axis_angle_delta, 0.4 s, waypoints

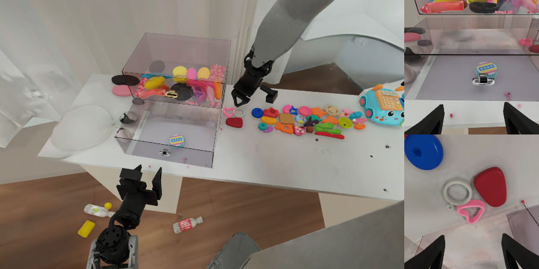R 468 -472 107, 18 3 -98, -20 98 0, 59. L 473 -57 103, 56 -79 -25, -81 -58 1, 61. Base. Head -45 55. Camera 186 4 651, 41 -39 -82, -70 -71 0

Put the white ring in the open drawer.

right position: 2.0 -2.4 -1.7; rotation: -0.22 -0.23 -0.95 2.7; gripper: 5.8
left position: 0.0 0.0 0.0; gripper: 6.3
base: 0.0 0.0 0.0
head: 0.1 0.0
